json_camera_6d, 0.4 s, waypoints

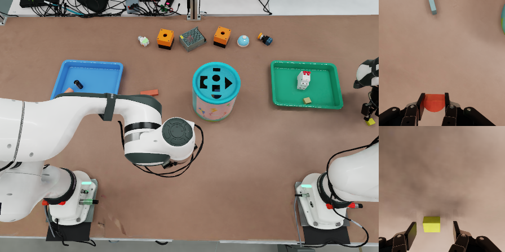R 862 -44 1066, 20 75 63, 93 -34 11, 61. L -36 125 847, -1 31 95, 84 -51 18, 34. Camera 1024, -2 -36 -93
{"right": {"position": [0.862, -0.044, 1.066], "rotation": [-0.295, -0.568, 0.768, 0.934, -0.340, 0.107], "gripper": 0.061}, "left": {"position": [-0.036, 0.125, 0.847], "rotation": [-0.544, -0.799, 0.255, 0.839, -0.513, 0.182], "gripper": 0.034}}

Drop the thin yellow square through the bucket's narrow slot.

{"right": {"position": [0.858, -0.036, 1.070], "rotation": [-0.294, -0.577, 0.762, 0.937, -0.332, 0.110], "gripper": 0.062}, "left": {"position": [0.005, 0.052, 0.854], "rotation": [-0.374, -0.888, 0.268, 0.927, -0.355, 0.118], "gripper": 0.000}}
